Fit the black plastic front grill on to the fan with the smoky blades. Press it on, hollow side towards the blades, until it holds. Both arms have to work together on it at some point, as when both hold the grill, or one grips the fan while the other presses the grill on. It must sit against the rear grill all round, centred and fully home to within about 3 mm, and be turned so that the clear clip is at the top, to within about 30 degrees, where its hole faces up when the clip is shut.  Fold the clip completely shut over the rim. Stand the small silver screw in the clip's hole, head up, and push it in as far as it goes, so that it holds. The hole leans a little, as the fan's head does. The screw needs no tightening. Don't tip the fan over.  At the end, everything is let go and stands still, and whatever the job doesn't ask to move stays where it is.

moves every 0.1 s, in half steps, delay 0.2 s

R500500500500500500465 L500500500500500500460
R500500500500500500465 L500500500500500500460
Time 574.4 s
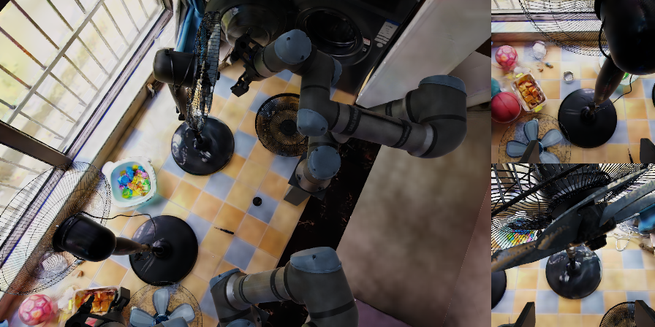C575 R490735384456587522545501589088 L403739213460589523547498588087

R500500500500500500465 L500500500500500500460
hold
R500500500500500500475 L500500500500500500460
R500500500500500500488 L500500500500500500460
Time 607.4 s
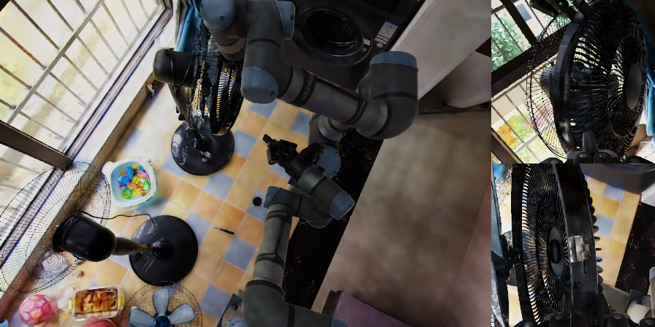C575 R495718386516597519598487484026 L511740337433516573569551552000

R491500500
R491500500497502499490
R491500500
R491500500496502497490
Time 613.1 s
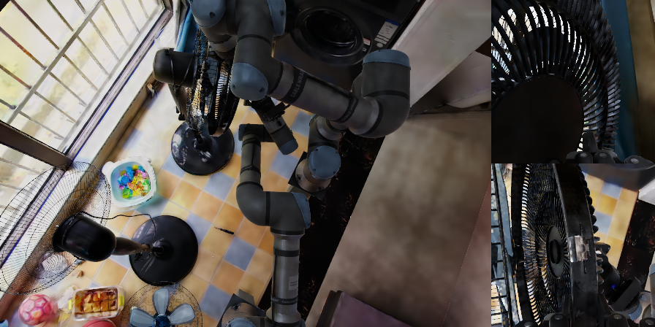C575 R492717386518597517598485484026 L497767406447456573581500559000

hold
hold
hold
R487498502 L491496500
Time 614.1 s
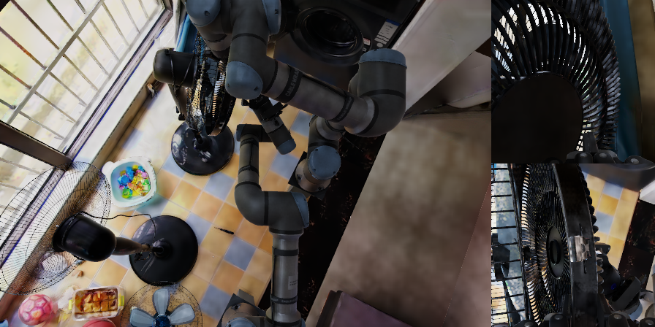C575 R488716387518597517598485484026 L494767406447456573581500559000

R478492501 L470486501
R481492502 L474488501
R485494501 L476488500
R489496501 L478490501
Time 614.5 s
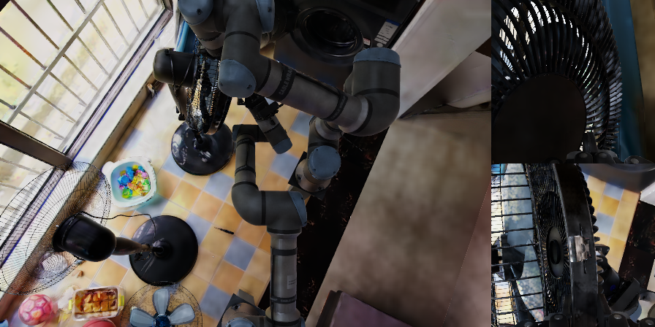C575 R485715387518597518597485484026 L490766406447456573581500559000

R494496501 L480490500
R496498500 L480490500
L483490501
L485492501
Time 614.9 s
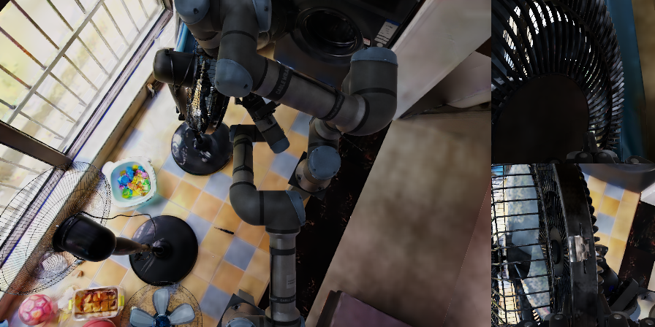C575 R484715387518597518597485484026 L488765406447456573581500559000

L487492500
L488492499
L489492501
L489492501
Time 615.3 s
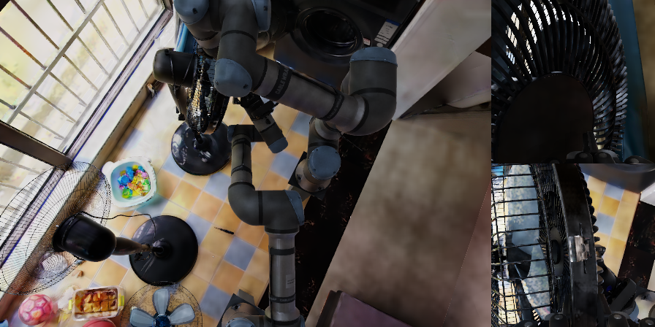C575 R484714387518597518597485484026 L486765406447456573581500559000

L489494501
L489494501
L489494501
L489494501
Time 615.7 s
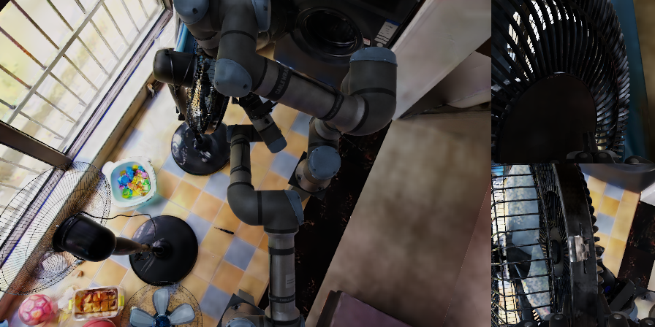C575 R484714387518597518597485484026 L485764406447456573581500559000

L491494500
L491492500
L491492500
L489492501
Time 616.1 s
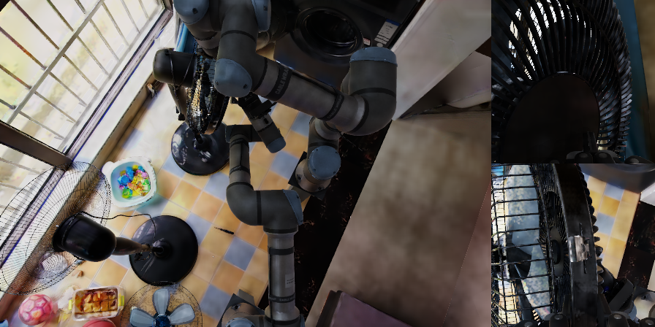C575 R484714387518597518597485484026 L484764406447456573581500559000

L489494501
L491494500
L493494499
L495494498
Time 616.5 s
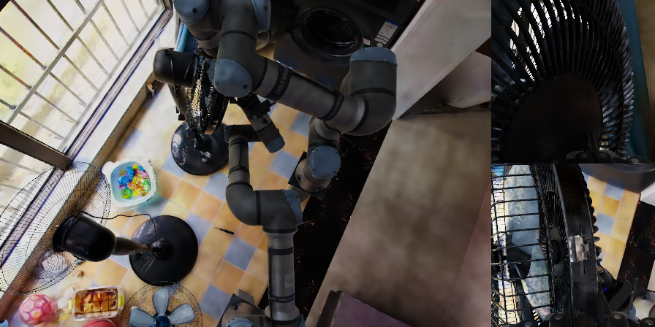C575 R484714387518597518597485484026 L483764406447456573581500559000

L496494500
L496496500
L496496500
L496496500
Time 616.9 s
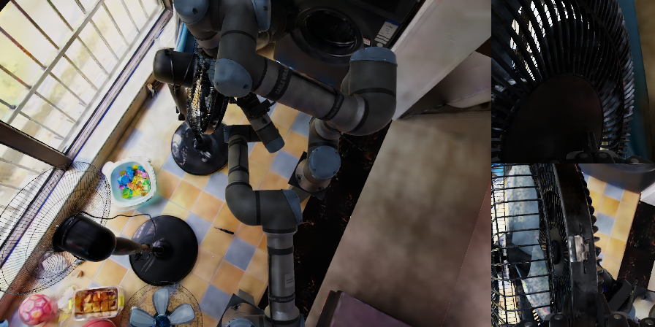C575 R484714387518597518597485484026 L483764406447456573581500559000

L497496499
L497496499
L497498499
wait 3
L495498498
L495498498
L493498499
L491498500
L491498500
L493498499
L495498498
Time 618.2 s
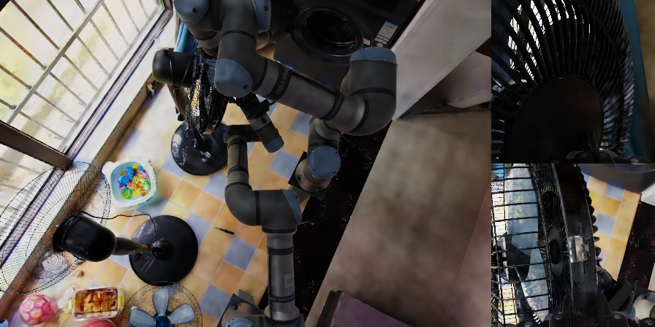C575 R484714387518597518597485484026 L483763407447456573581500559000

L495498498
L496498497
L496498497
L497498499
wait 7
R500502500500500500514 L496498500
R500502500500500500508 L495498498
R500502500500500500508 L495498498
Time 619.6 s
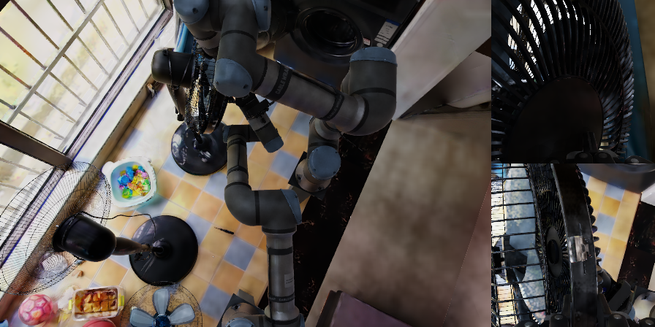C575 R484714387518597518597485484026 L482763406447456573581500559000

R500502500500500500508 L493498499
R499494498503498505508 L495498498
R496488497502498510500
R496482497505496515500
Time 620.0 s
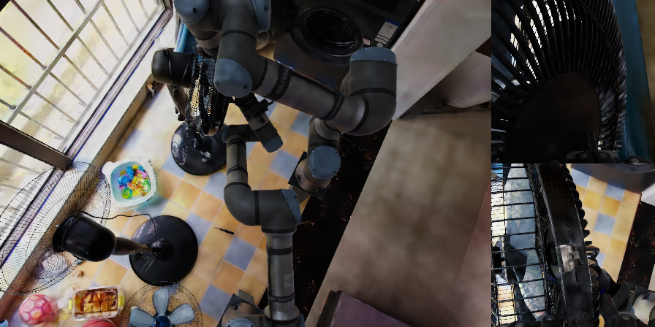C575 R484714387518597518598485484035 L481762406447456572581500559000

R496482497504496514500
R496482497505496515500
R496482497505496515500
R496482495505496515500
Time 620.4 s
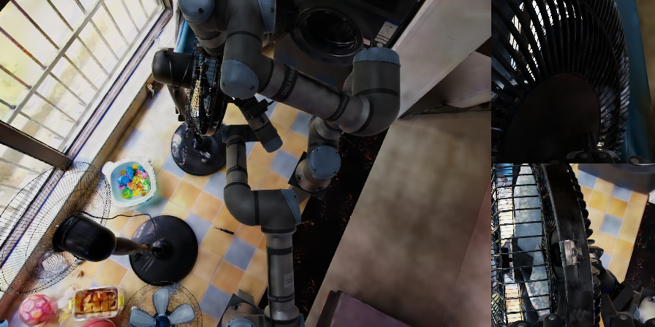C575 R483712387513597520598490485034 L481763406447456573581500559000

R494484496505496515500
R494484496505496515500
R495486498505498515500
R495486498504498514500
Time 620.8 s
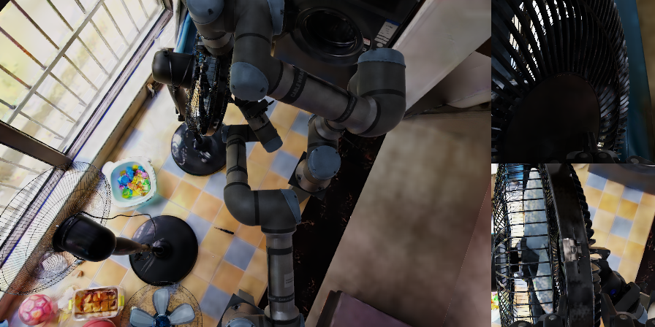C575 R483710387507597522599496486034 L481763406447456572581500559000

R496490497504498514500
R496490497504498514500
R496492497504496514500
R496492497504496514500
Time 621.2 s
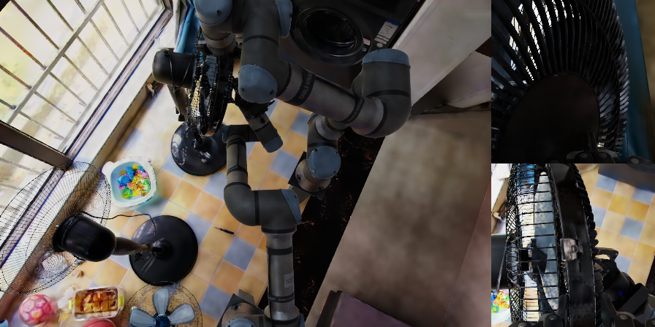C575 R482709386501597524599503487034 L481763406447456573581500559000

R496494497506496513500
R496494497506496513500
R496494497506496513500
R496494497504498514500
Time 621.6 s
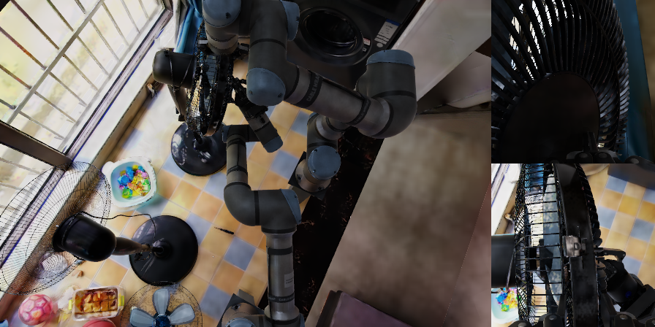C575 R481708386495596526599508489034 L481763406447456573581500559000

R496494497504498514500
R495494498504498514500
R495494498504498514500
R495494498504496514500
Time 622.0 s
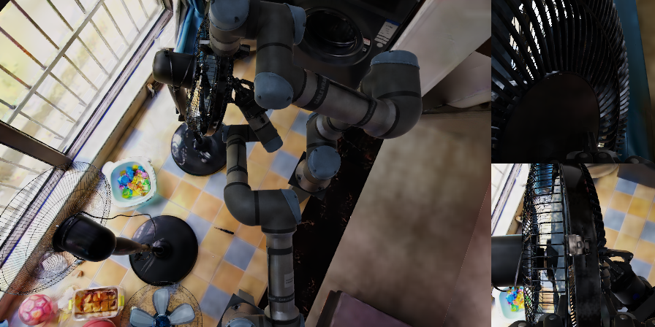C575 R481707386489595528599514490034 L481763406447456573581500559000

R496494497503498512500
R499496498503498507500
hold
hold
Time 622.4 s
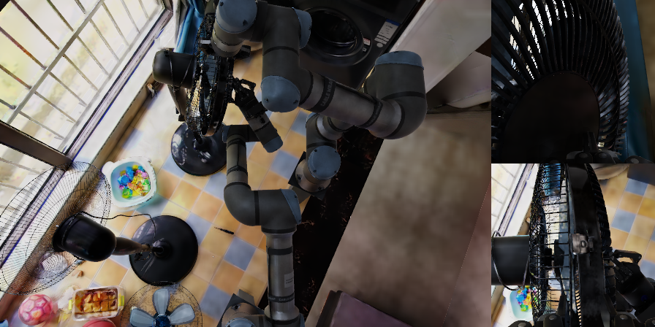C575 R480706386484594529598520491034 L481763406447456573581500559000

hold
hold
hold
hold
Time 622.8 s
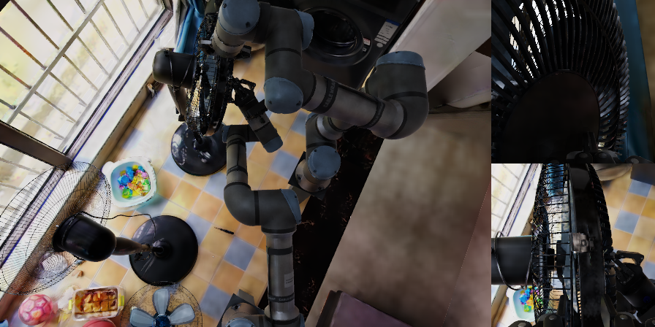C575 R480706386482594530597521492034 L481763406447456573581500559000

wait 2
R497500499500500500540 L501500497
R495502498500500500540 L500500496
R492502497500500500540 L501500493
R489502496500500500540 L500500491
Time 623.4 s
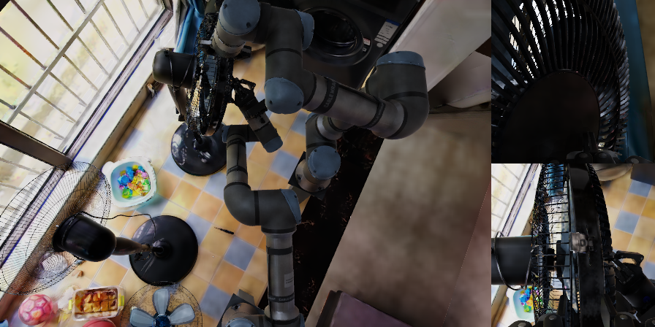C575 R480706386482594530597521492034 L481763406447456573581500559000

R488500497500500500540 L501496488
R488500497500500500530 L500496487
R488500497500500500516 L500494487
R488498497500500500514 L500494487
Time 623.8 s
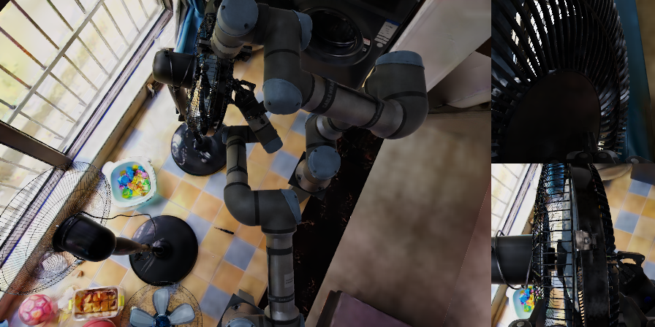C575 R479706385483594530598521492073 L481763405447456573581500559000

R488506499500500500508 L499494489
R490512502 L500494491
R491516504499500498500 L499496494
R492522506 L500496496
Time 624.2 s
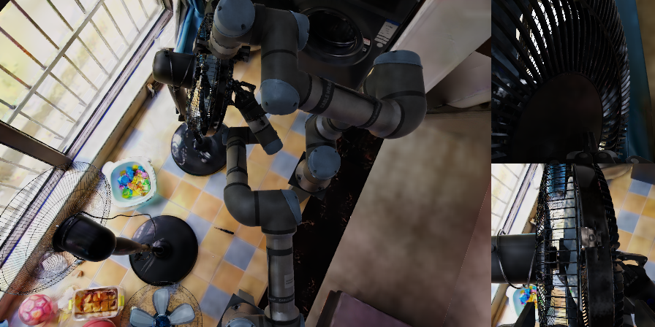C575 R478706385483594530598520492088 L481763404447456573581500559000

R493522508498500496500 L499496498
R493522508 L499496498
R493520508498502496500 L499496498
R494518505 L499496498
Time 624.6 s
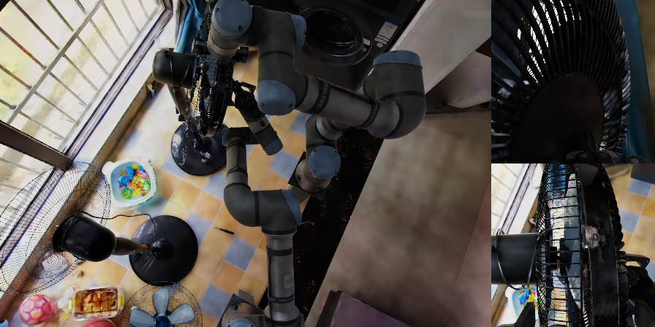C575 R477709385484594530598520492088 L481763404447456573581500559000

R494516505
R495514504
R495514504501500497500
R495512504
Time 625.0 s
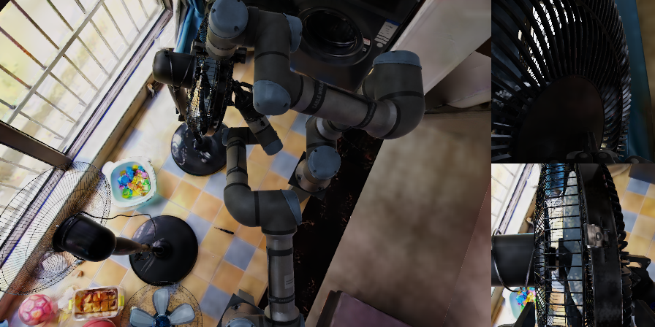C575 R476711386485594530598518491088 L481763403447456573581500559000

R497512504
R497510504
R497510504499500498500
R497508504
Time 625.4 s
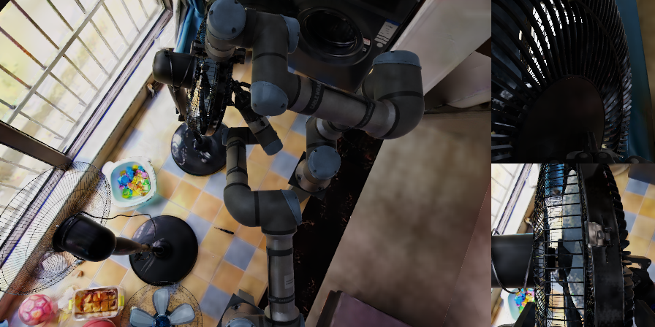C575 R476712386486594530598518491088 L481762403447456572581500559000

R497508504
R497508504
R497508504
R497508504499502498500
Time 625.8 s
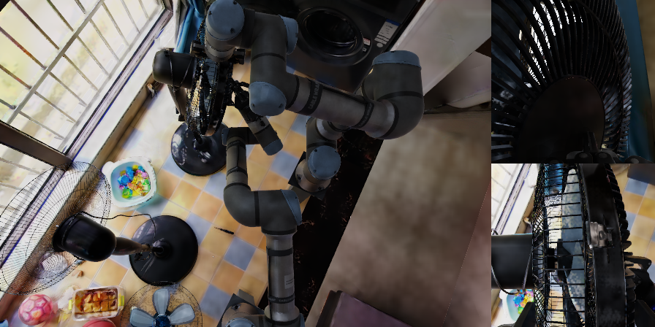C575 R475713387486595530598517491088 L481762403447456572581500559000

R497508504
R497510504
R497508504
R499508503
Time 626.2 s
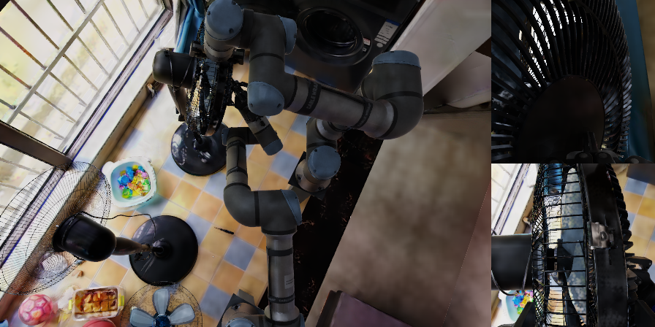C575 R475714387487595529598517491088 L481762403447456573581500559000

R498504501
hold
hold
hold
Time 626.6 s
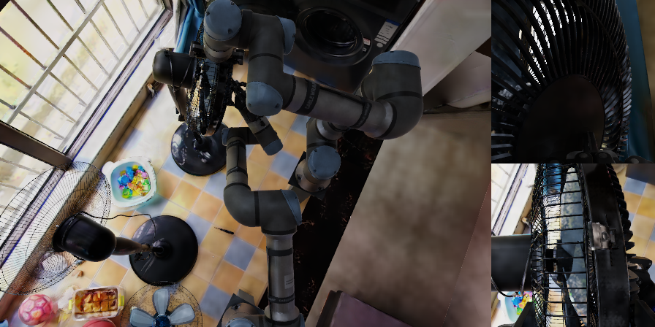C575 R475715387487595529598516490088 L481763403447456573581500559000

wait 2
R500502500500500500460
R500500500500500500460
R500500500500500500460
hold
R501500502500500500460
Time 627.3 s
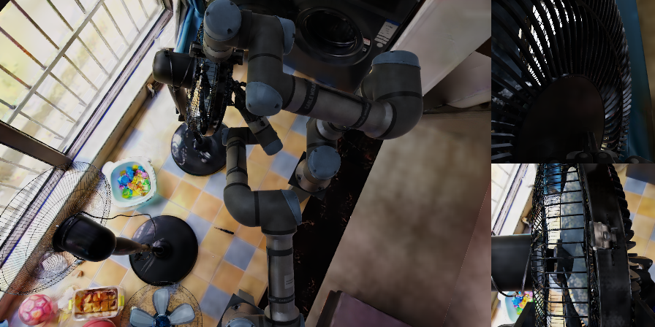C575 R475715387487595529598516490083 L481763403447456573581500559000

R501500502502500499460
R501500502502500499460
R501500502502500499460
hold
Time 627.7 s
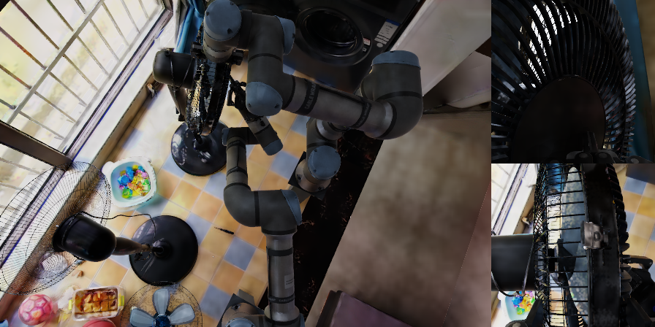C575 R475715387487595529598516490076 L481763404447456573581500559000

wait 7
L497498499
L496498500
L494498501
L491496500
L489496501
L489496501
L488496499
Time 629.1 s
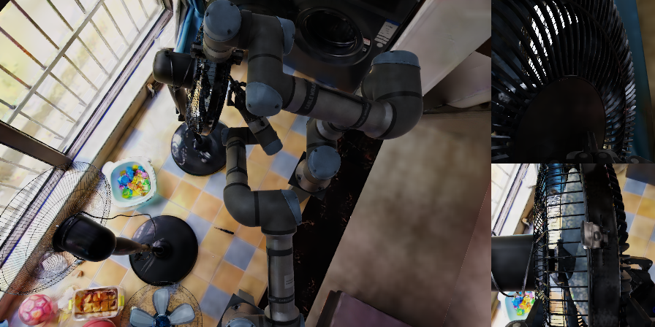C575 R475715387487595530598516490076 L481763403447456573581500559000

L488496499
L488496499
L487496500
L487494500
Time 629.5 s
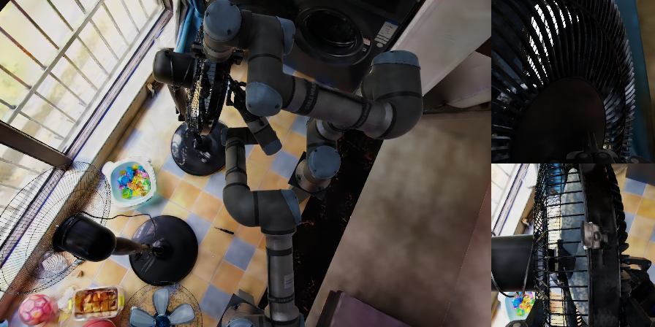C575 R475715388487595530598516490075 L481763404447456573581500559000

L485494501
L484494499
L488496499
L491496500
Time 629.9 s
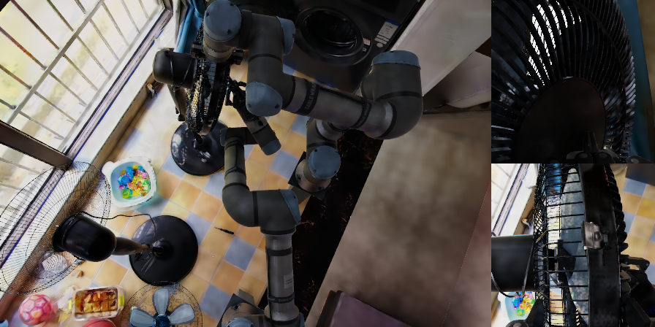C575 R475715388487595530598516490075 L479762404447456573581500559000

L490496498
L490496498
L490496498
L490496498
L491496500
L491496500
L491496500
L491496500
L491496500
L492496497
L492496497
L492496497
R502502499499500498514 L499500498
R502502499499500498513 L505504497
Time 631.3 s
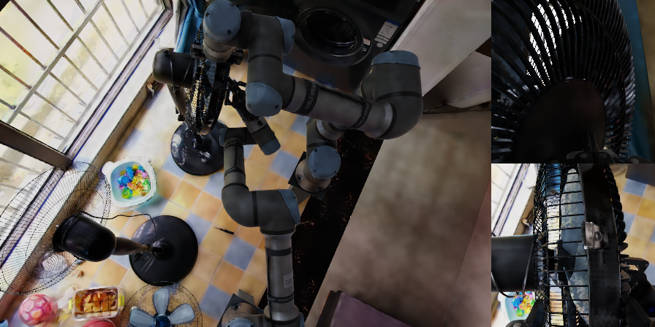C575 R475715388487595530598516490075 L479762404447456573581500558000

R502502499499500498513 L512508497
R502502499499500498513 L519510498
R502502499500500500513 L526516499
R500498500 L530518499
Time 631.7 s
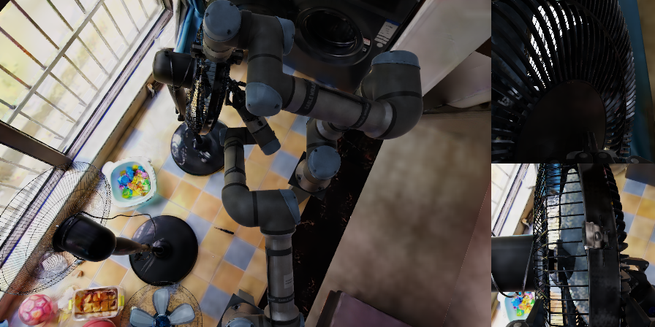C575 R475715388488595530598516490081 L479762403447456573581499559000

R503486496500498504500 L536518501
R505476491501498506500 L536518501
R507466488500496509500 L538516500
R508458485501496511500 L538516500
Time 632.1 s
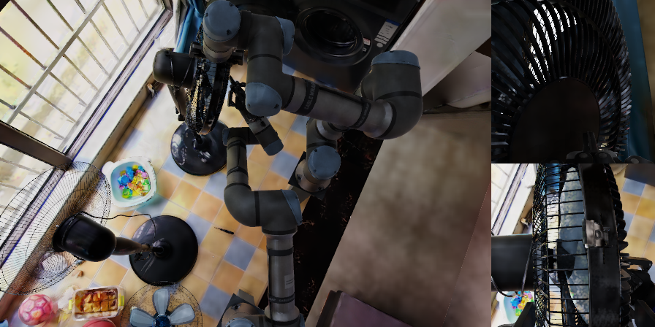C575 R475715387488595530598516490088 L482763403447456572581499559000

R509462487501496511500 L533514500
R511462495498496510500 L533514500
R512462501495496509500 L531514501
R510462506493496508500 L530514499
